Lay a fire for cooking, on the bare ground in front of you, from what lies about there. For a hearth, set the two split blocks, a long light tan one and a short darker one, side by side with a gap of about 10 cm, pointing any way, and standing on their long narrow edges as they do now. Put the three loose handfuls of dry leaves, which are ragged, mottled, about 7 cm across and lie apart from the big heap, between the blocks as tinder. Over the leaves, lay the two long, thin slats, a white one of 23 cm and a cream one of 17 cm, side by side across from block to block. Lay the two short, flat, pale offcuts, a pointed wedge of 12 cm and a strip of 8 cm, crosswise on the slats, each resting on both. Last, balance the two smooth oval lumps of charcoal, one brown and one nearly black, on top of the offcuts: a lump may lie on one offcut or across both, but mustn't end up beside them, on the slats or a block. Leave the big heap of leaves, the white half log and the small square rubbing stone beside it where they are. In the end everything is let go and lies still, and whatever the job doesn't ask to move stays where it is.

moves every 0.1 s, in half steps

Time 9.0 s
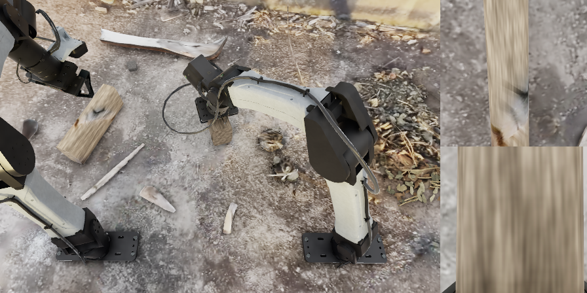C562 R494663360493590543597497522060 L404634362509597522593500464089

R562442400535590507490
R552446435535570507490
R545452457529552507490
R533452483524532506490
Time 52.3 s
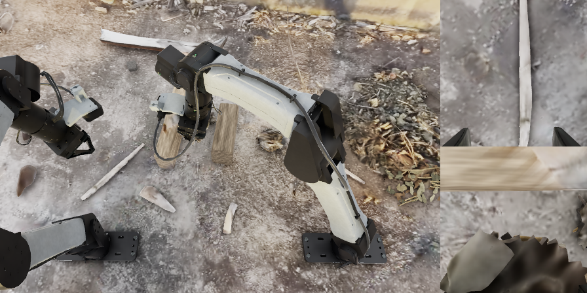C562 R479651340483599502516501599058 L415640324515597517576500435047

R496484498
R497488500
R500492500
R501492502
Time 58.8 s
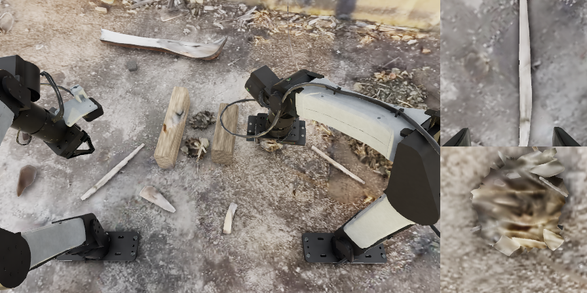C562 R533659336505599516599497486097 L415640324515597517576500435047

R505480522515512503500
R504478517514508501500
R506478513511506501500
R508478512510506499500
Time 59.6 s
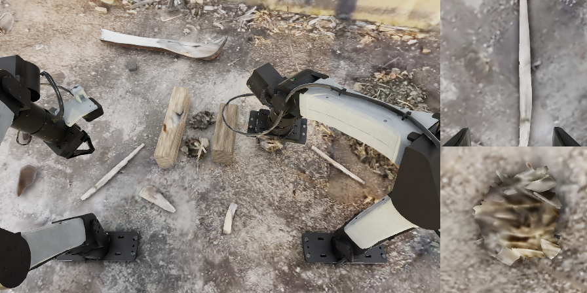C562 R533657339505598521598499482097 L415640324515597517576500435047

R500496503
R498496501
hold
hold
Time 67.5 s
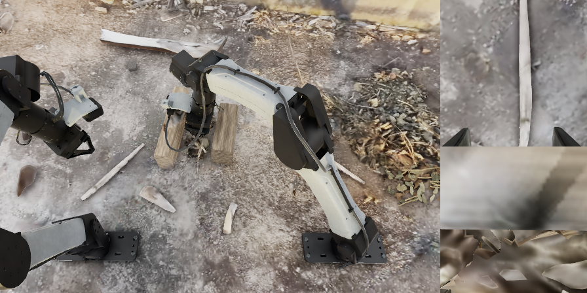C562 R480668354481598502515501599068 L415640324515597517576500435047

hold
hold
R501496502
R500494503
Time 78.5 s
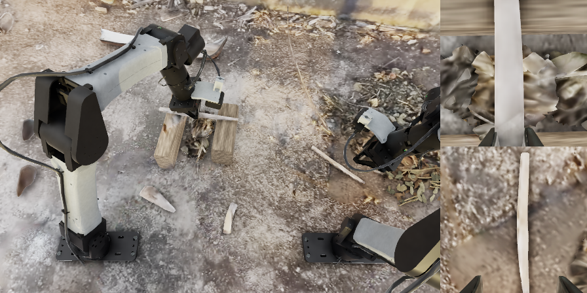C562 R585649320473593523569501573044 L480655355523597495485498401015

L502498506
L502498506
L501498504
L501498504
L501498504
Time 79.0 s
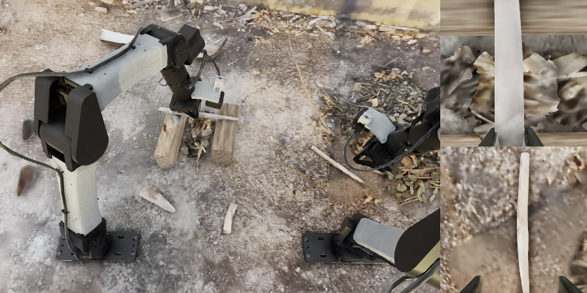C562 R585649320473593523569501573044 L480655355523597495485498401015

L501498504
hold
hold
L495500494
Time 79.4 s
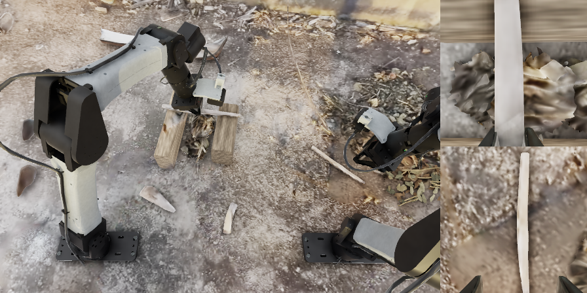C562 R585649320473593523569501573044 L482655358526597499485503401015

L490502485494500505500
L489502483492500506500
L490500485493500504500
L492500488493500504500
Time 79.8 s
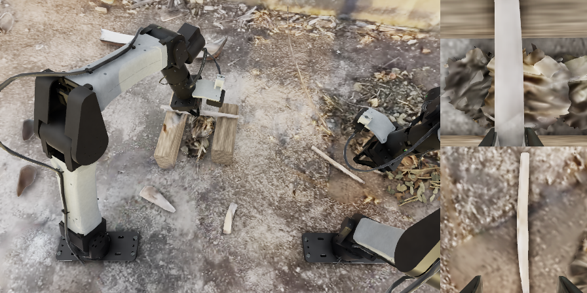C562 R585649320473593523569501573044 L481655357524597497485501401015

L496500493
hold
hold
hold
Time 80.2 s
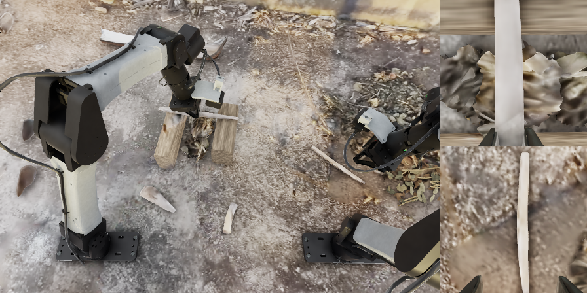C562 R585649320473593523569501573044 L480655356523597496485499401015

L503498503
L504500505
L504502505
L503504503
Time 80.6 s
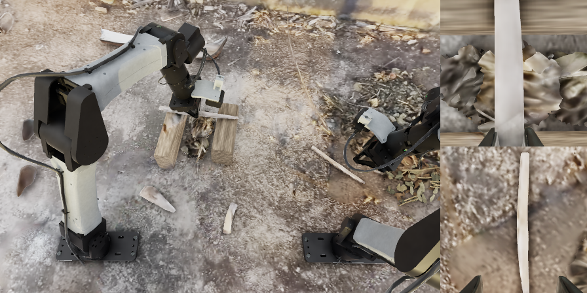C562 R585649320473593523569501573044 L480655356523597496485499401015

L503504503
L503504503502500499514
L503504503502500499514
L501504502502500499510
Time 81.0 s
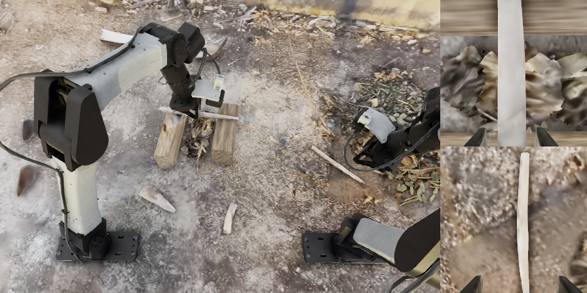C562 R585649320473593523569501573044 L481655356523597497485500401028

L500504500
L500504497
L499504496
R495524507497500497500 L498482494
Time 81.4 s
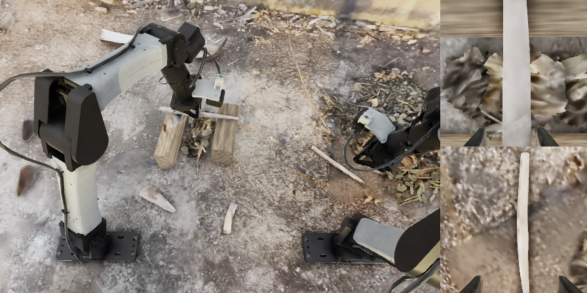C562 R585649320473594523569501572044 L481655357524597497485501401028

R489548515495500494500 L497458497
R483582520492502491500 L499430496
R481604524490502488500 L500412497
R491610523491504487500 L478426461497506503500
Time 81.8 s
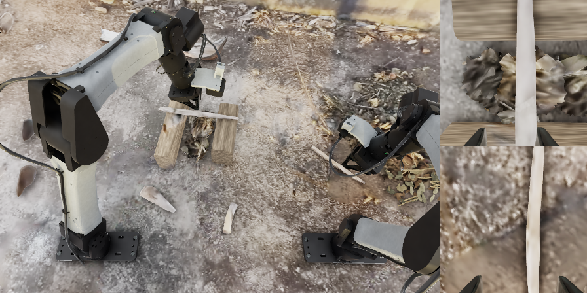C562 R581661321475596516567505574044 L482645358526597500485504401028

R501608526494506484500 L454448424491512505500
R507588523501506486500 L425482377490522506514
R508568522507506489500 L412486357497528503514
R508546519509504492500 L411494352505532496520
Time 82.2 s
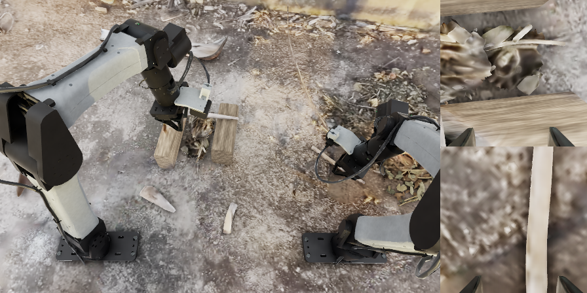C562 R581674322481597513569504572044 L470645339519598490475495403044

R504538515506502495500 L419502367509532492513
R501526510 L424520376511532491512
R498518504 L426532379509532492506
R496510501 L432534389506532492500
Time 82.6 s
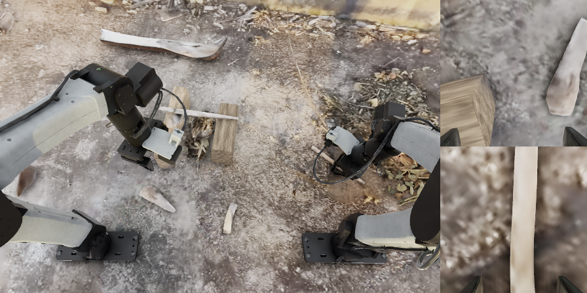C562 R582677324482597515570502572044 L456650316519597488460496408059

R495510497 L440532401506530492500
R493510495500500500495 L456526430506522492500
R495510494500500500495 L469522445505516493500
R495508494500500500490 L485508473503508495500
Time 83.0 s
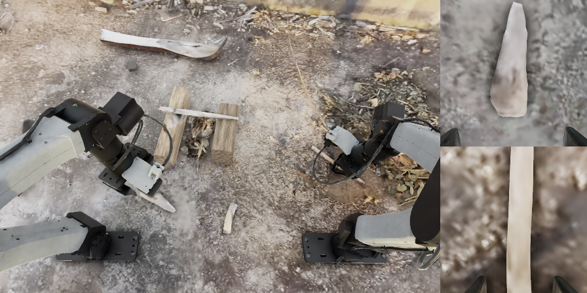C562 R583678325483597516570501572038 L448655303519597488451499413059

R494508492498498501490 L495502488502504496500
R494508492498498501490 L500496497
R495508491497498500490 L502496496
R495508491497498500490 L500496494
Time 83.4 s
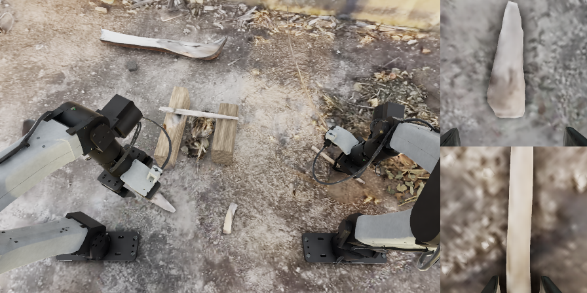C562 R582678325483597516570500572023 L448656303519597488449500414059

R495508491497500500490 L500496494
R498508491497500500490 L500496494
R498508491497500500491 L498496494
R498508491497500500493 L498498494
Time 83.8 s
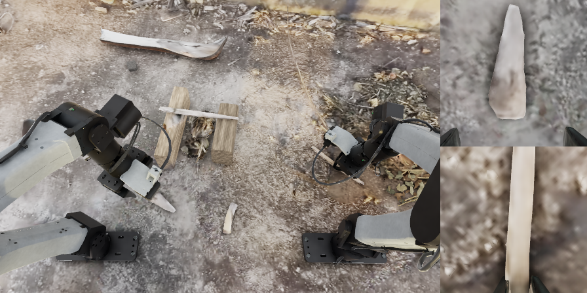C562 R582678325482597516570501572013 L448655303521597489450501414059

R499508493497500500493 L496500495
R499508493497500500495 L496500495
R499508493497500500495 L497500497
R499508493497500500505
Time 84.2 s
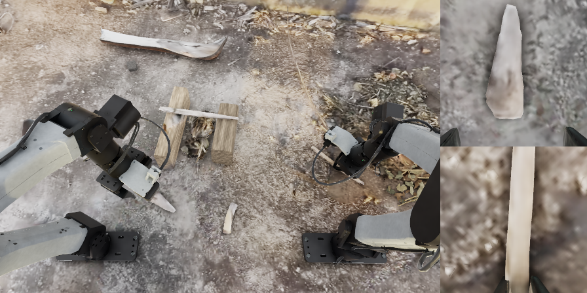C562 R582678325482597516570501572013 L448655303521597488450500414059

R499482493
R499456493
R482412497499492498500
R465374509502486499500
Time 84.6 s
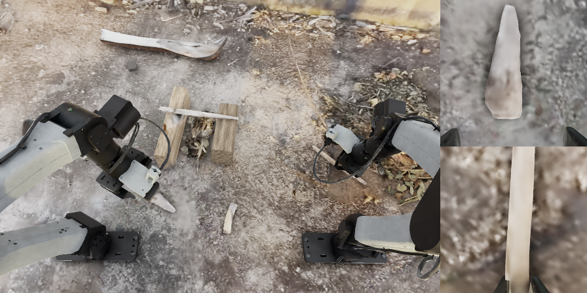C562 R581671325483597515568500574013 L447655302521597488450500414059

R422362516502480499500
R387372509496478501500
R357402501488478502500
R351420503487482500500
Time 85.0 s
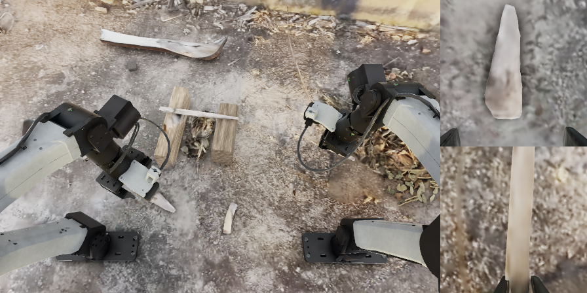C562 R561652330480597515552498585013 L447655302521597488450500414059

R349440510489486499500
R347452520492488499500
R345462527494488500500
R341466532497488500500
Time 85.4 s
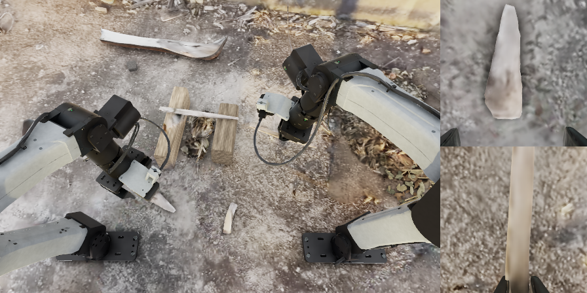C562 R533646333480598507538501592013 L447655302521597488450500414059

R340474537500486500500
R338478535501486502500
R337486536501484502500
R337490536501482502500
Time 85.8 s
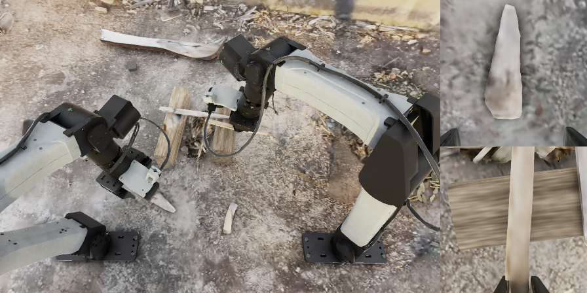C562 R505645339479598504526501597013 L447655302521597488450500414059

R347498533501482502500
R363504527500482500500
R399506517499488498500
R429506513499492498500
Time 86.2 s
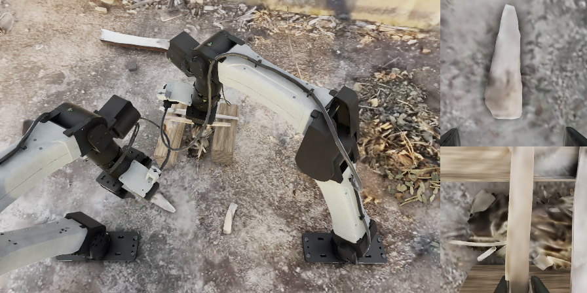C562 R481647344477597503515500599013 L447655302521597488450500414059

R471502503
R493496501
R503492500
R501492502
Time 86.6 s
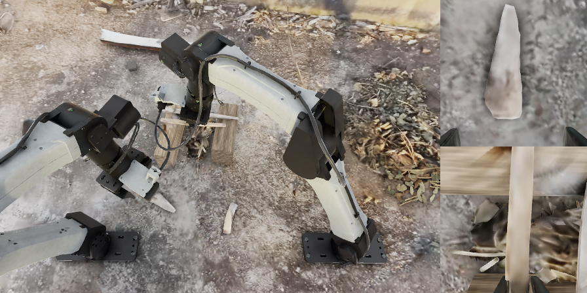C562 R479648343479598502514501599013 L447655302521597488450500414059

R498492504
R497492505
R497494505
R498498504
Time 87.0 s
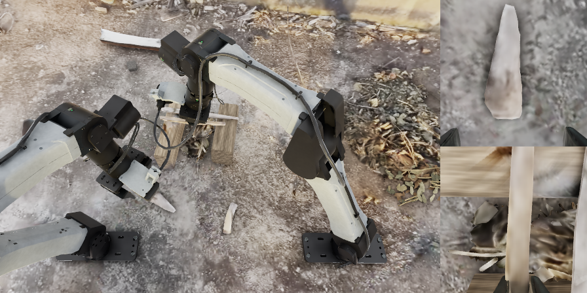C562 R478646344478597503514501599013 L447655302521597488450500414059

hold
R501504502
hold
hold
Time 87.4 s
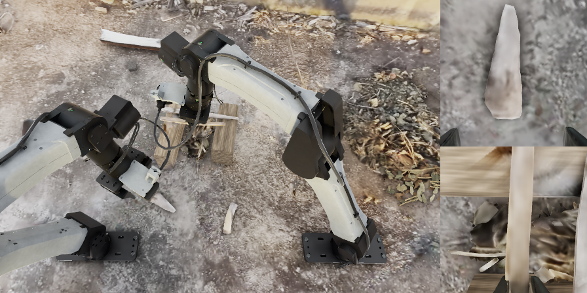C562 R478647344478598502515501599013 L447655302521597488450500414059

hold
hold
R499516490
R498532479
R499540480
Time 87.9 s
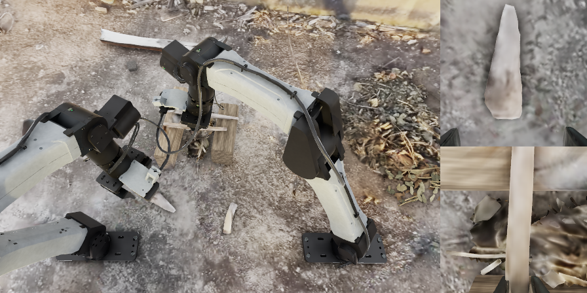C562 R480653342482598499515504599013 L447655302521597488450500414059

R490518488505500506500
R485496497509500511500
R485504497506498510500
R486504496505498509500
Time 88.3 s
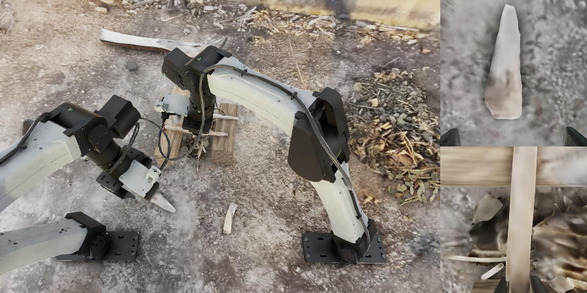C562 R480655342481598501516502599013 L447655302521597488450500414059

R486504496504498507500
R486502496502498506500
R486504496502498506500
R486502496502498506500
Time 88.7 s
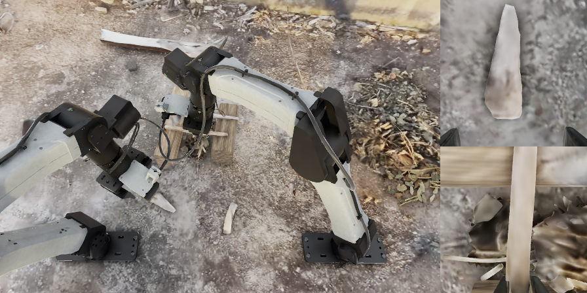C562 R480655342481598502516501599013 L447655302521597488450500414059

R486502496502498506500
R486504496502498506500
R486504496501498507500
R486502496500498506514
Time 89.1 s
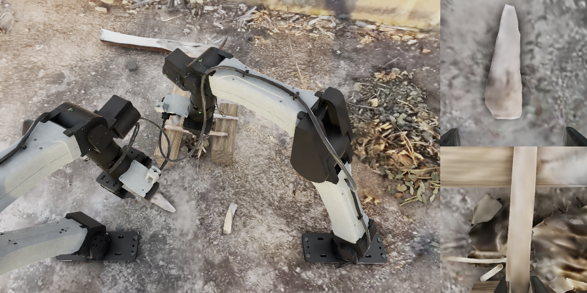C562 R480655342480598502516501599015 L447655302521597488450500414059

R486502496500498506514
R488502495500498506510
R495504494
R500500494
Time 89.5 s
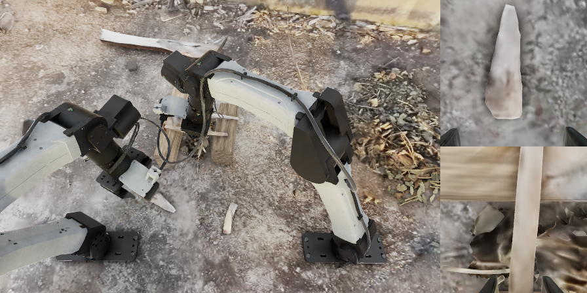C562 R478656341478598503515501599026 L447655302521597488450500414059

R502494499
R502470499 L513526497
R503446500 L528552492
R503418500501502502500 L531588490
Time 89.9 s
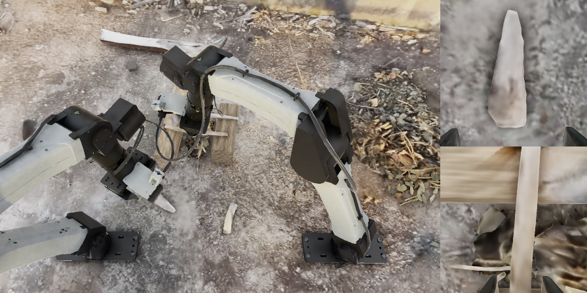C562 R477651342476597504515500599026 L450659302520597487448500415059

R504408499 L528610490
R547408484500522497506 L518598503503494497500
R586410472498542494506 L516578513507494496500
R644428456498562494520 L516554518509494495500
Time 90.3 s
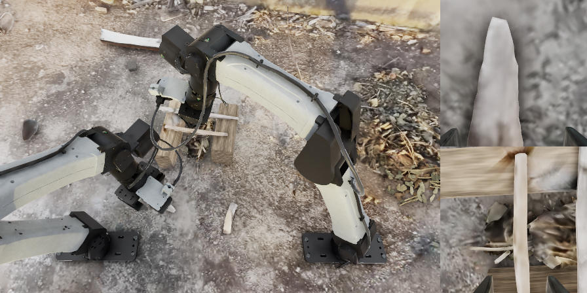C562 R481639339475597505524501597036 L452673300519597485448497415059

R674416460507574502517 L512544514506496495500
R690428467515582511525 L505530506505496496500
R684444482523588517517 L501518502
R663476491521582519526 L499510498502496499495
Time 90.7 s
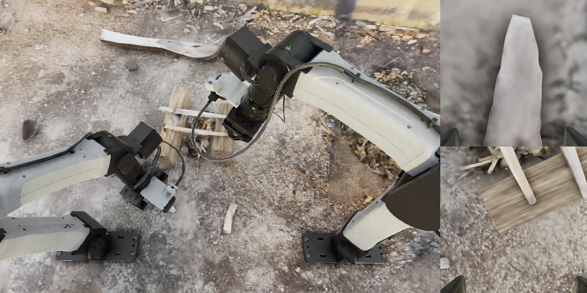C562 R512630329477596516559501581068 L453677302521597488448501415058

R644496493518576519517 L499508496500496500495
R608504503516556515525 L496508493498496501490
R580506508515540511517 L496508493498496501490
R541498515514522507509 L496508493498498501490
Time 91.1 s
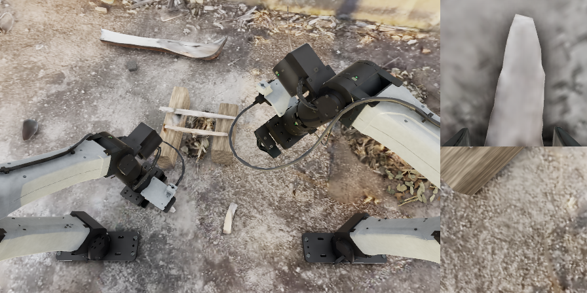C562 R529632325476594526578503562097 L453677301521597488449501414046

R520496517511512504500 L496504495498498501490
R507490518511508501500 L499502498500500500490
R509490516508506501500 L500500500500500500490
R509492513507506499500 L500500500500500500490
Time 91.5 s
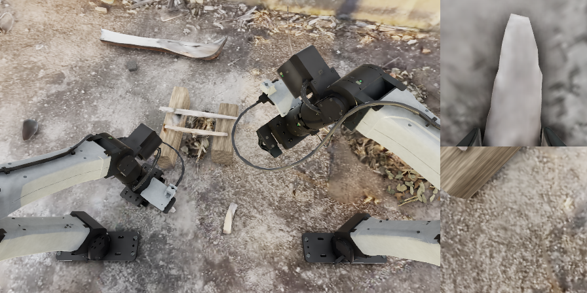C562 R530632326476593528580503560097 L453678301521597488450500414034

R510492512507506499500 L500500500500500500490
R509492511507504499500 L500500500500500500495
R509492508507504499500 L500500500500500500495
R507494505 L500500500500500500495
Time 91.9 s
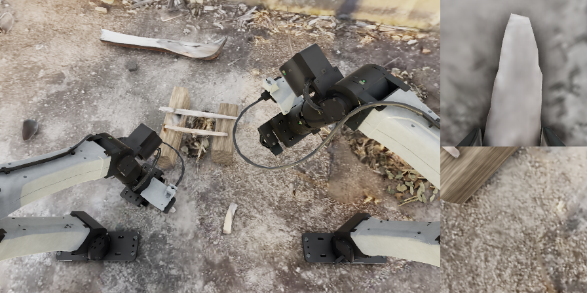C562 R531631327476592531581501559097 L453678301521597488450500414034

L500500500500500500505
hold
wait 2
L500478500
L500454500
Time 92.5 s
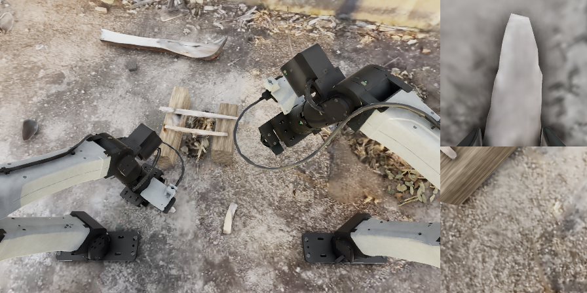C562 R531631328477592532581500558097 L452677301521597488450500414034

L502416506500474506500
L506388513501448510500
L510374528497414515500
L508374538493388519500
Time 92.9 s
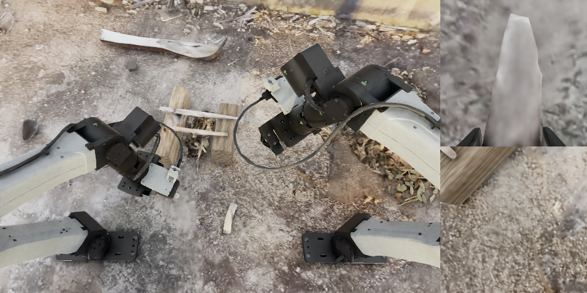C562 R531631328477592532581500558097 L456660305523597496472503404034

L514390559491372521500
L518404577493364519500
L526432596495360515500
L532446609498358510500
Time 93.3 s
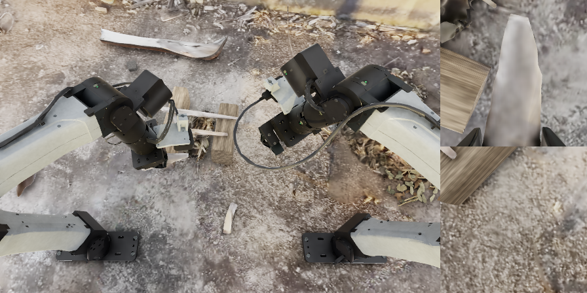C562 R531631328477592532581500558097 L462645318516598506533500406034

L540464621504356505500
L545474630507356499500
L542490624512366495500
L541500620515376493500
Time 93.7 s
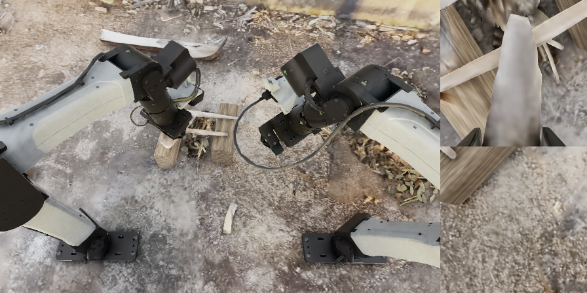C562 R531631328477592532581500558097 L471643336509599514584500446034

L532506599515406493500
L526508586513432494500
L514502559513458497500
L507496542512476498500
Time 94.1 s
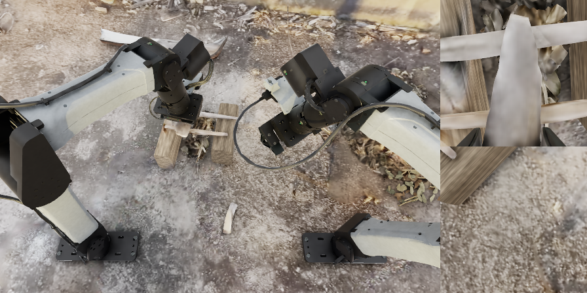C562 R531631328477592532581500558097 L475645345506598518597499475034

L502490530510486499500
L501490526510492502500
L501490526510494502500
L499492524510496502500
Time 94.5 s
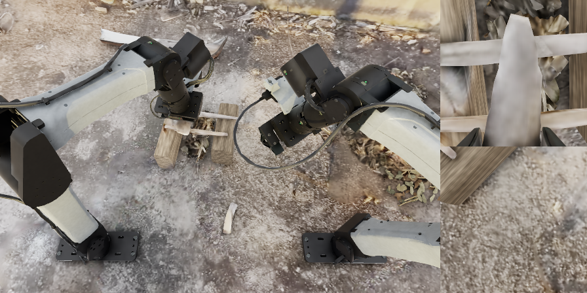C562 R531631328477592532581500558097 L475645346506598521598499478034

L498494520507496502500
L500498513
L499500508
hold
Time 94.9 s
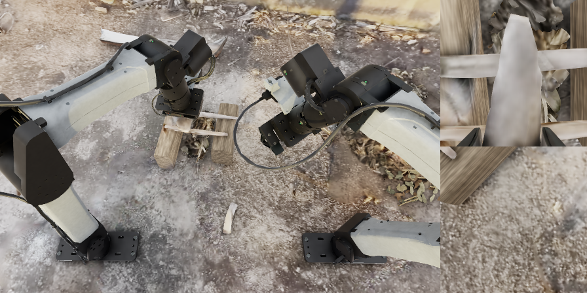C562 R531631328477592532581500558097 L475644348504597523598500480034

hold
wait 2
L498518501
L497538505
L497548503
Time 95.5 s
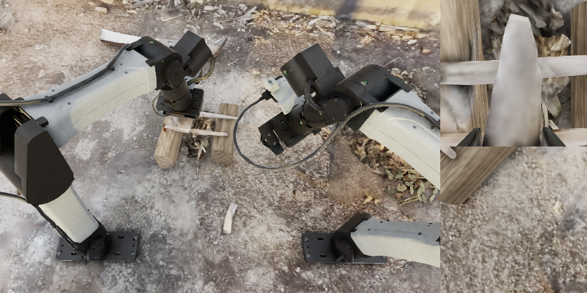C562 R531631328477592532581500558097 L475646349505597524598500480034

L496550498
L500540500
L502534499
L500524497
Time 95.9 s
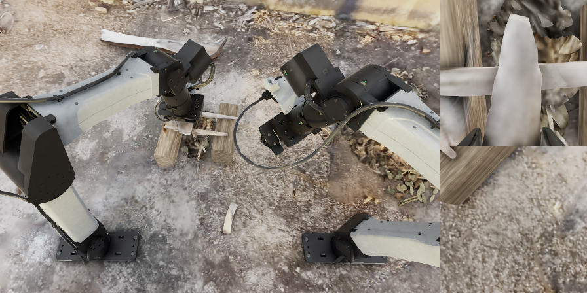C562 R531631328477592532581500558097 L475651349505597524598500481034

L499520496
L498514494
L496514493
L495514491
